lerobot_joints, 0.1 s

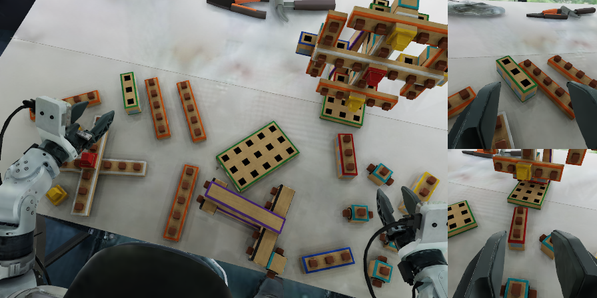R joints -33 -107 83 -15 96 -44 11, 296 -278 142, 90 29 -32, 30 -95 -1, 39. L joints -4 44 29 -20 -46 46 -17, 332 277 130, 94 -18 -29, -17 -98 6, 56. Camera 90 -33 687, 37 9 -92, 24 -97 0
{"right_j1.pos": -33.1, "right_j2.pos": -107.3, "right_j3.pos": 82.8, "right_j4.pos": -15.2, "right_j5.pos": 95.6, "right_j6.pos": -43.6, "right_j7.pos": 11.5, "right_grip.pos": 48, "left_j1.pos": -4.2, "left_j2.pos": 44.3, "left_j3.pos": 29.2, "left_j4.pos": -20.4, "left_j5.pos": -45.8, "left_j6.pos": 45.7, "left_j7.pos": -16.6, "left_grip.pos": 67}

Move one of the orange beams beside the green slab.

{"right_j1.pos": -33.1, "right_j2.pos": -107.3, "right_j3.pos": 82.8, "right_j4.pos": -15.2, "right_j5.pos": 95.6, "right_j6.pos": -43.6, "right_j7.pos": 11.5, "right_grip.pos": 47, "left_j1.pos": -10.5, "left_j2.pos": 38.4, "left_j3.pos": 21.6, "left_j4.pos": -18.6, "left_j5.pos": -46.0, "left_j6.pos": 45.9, "left_j7.pos": -3.9, "left_grip.pos": 68}
